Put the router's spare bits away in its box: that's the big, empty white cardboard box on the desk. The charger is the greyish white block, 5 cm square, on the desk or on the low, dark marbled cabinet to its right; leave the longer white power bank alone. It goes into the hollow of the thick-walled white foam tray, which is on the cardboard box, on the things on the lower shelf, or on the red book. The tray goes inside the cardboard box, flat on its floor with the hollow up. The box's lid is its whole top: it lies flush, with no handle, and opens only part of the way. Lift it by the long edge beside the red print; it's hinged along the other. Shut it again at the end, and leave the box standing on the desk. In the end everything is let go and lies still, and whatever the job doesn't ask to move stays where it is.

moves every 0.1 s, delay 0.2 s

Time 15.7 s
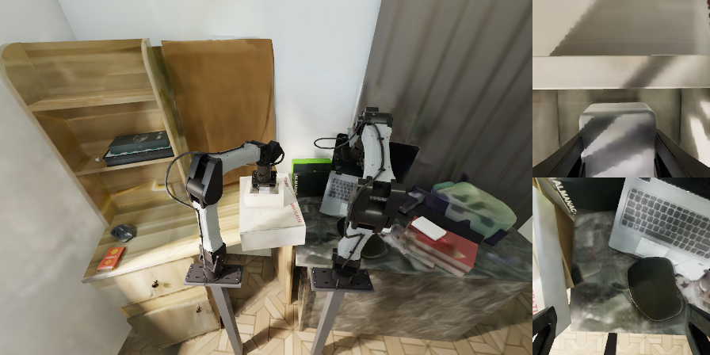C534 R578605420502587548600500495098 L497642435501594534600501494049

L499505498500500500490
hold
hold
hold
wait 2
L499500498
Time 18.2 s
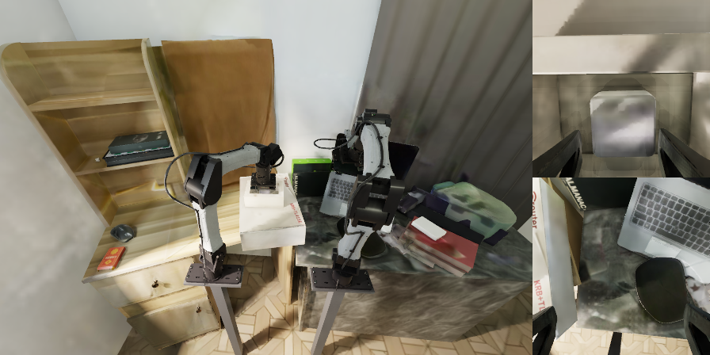C534 R574609423492589544600508502097 L495641432499595532600503494059

R456558524485477541500 L459490499500503498492
R452552523486482543500 L462504498498502500500
R450548524486487545500 L469511497497501501500
R443538518483493541500 L484510500
R434530514481496537500 L493509501498501501500
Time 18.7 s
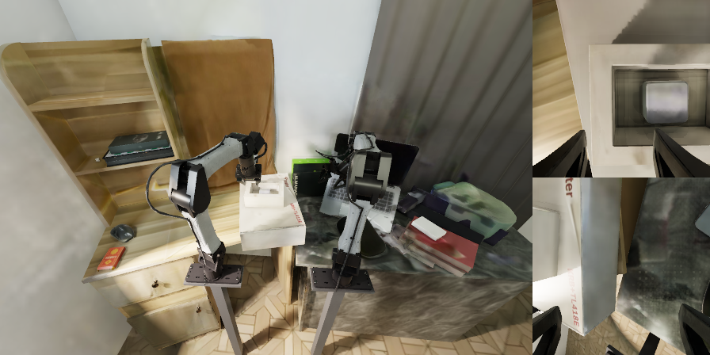C534 R561637433443581511582555516090 L481630431502593536600500494051

R435512506486498525500 L499507501
R441500500490500515500 L499506500
R454493497496501508500 L499506500
R463492495499500505500 L499506500
R478488496500501504500 L499505501
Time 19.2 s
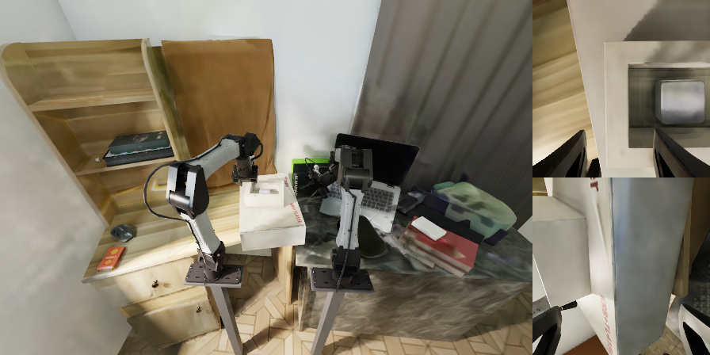C534 R539649436419558490558581506090 L478631431501594535600501494051

R488486497501501503500 L499505501
R494488498501502503500 L500505501
R495490498501501503500 L500505501
R495490498502501502500 L499505501
R495490499502500502500 L499505501
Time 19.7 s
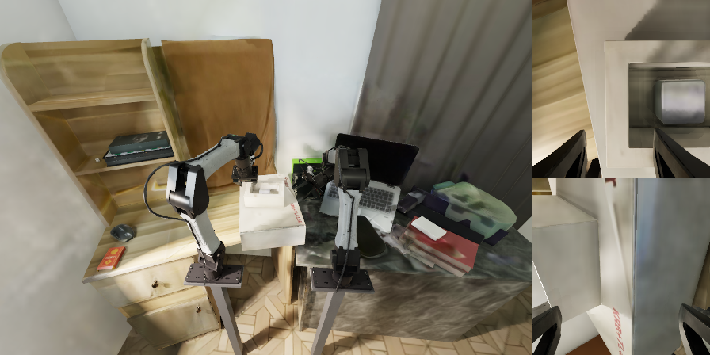C534 R533649435418557489557582504090 L478631431501594535600501494051

R495490498502500502500 L500505501
R495490499502500502500 L499505501
R495490499503500502500 L499505501
R495490499503500502500 L500505501
R495490498502500502500 L500505501
R495490498502500502500 L499505501
R495490498502500502500 L499505501
R490489498502500503500 L500513503497502500500
R485488497502501503500 L500521505496502499500
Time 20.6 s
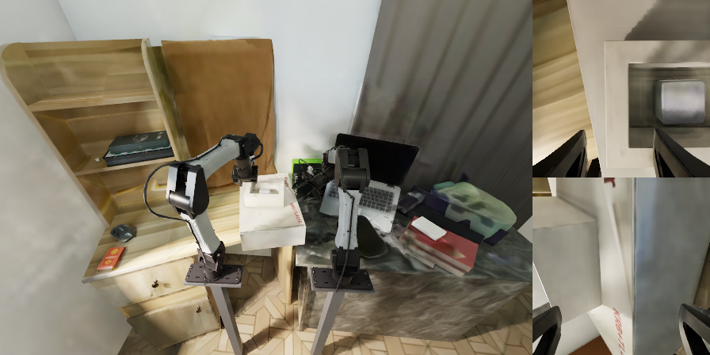C534 R533649435418557489557582503090 L478631431501594535600501494051

R482488497502500504500 L499527506495502499500
R482488496501501504500 L498530506494502500500
R482490496501500503500 L499532506495502500495
R482490495502500503500 L499533506495501501495
R489496497500500501500 L499533505495501501500
